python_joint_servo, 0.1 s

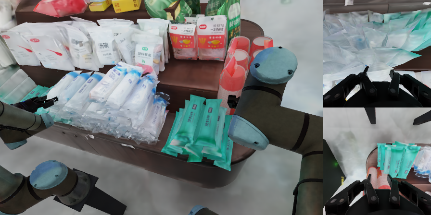R joints 80 -118 120 -114 -87 -9, 404 -303 421, 37 1 -93, -1 100 0, 56. L joints 139 -76 138 -205 -135 28, 365 720 298, 90 -3 -44, 3 100 0, 69. Camera -30 -231 952, 55 33 -77, 34 -93 -16
right.servo_j([1.403, -2.059, 2.089, -1.988, -1.516, -0.156])
right.gripper.move(0.056)
left.servo_j([2.427, -1.332, 2.416, -3.580, -2.353, 0.495])
left.gripper.move(0.069)

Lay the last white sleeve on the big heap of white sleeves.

right.gripper.move(0.055)
left.servo_j([2.430, -1.340, 2.415, -3.569, -2.353, 0.500])
left.gripper.move(0.082)
